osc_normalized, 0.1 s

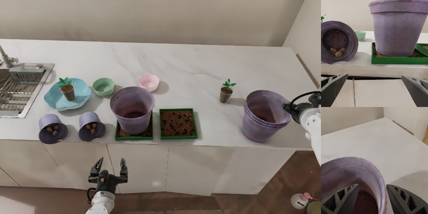R 586 -560 221, 80 -23 -56, -37 -92 -15, 37. L 462 174 41, 99 -3 -16, -3 -100 1, 76. Camera 3 1 877, 67 -3 -74, -3 -100 2

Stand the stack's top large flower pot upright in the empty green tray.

[0.000, -0.011, 0.001, 0.000, 0.000, 0.000, 0.00, 0.000, 0.000, 0.000, 0.000, 0.000, 0.000, -1.00]
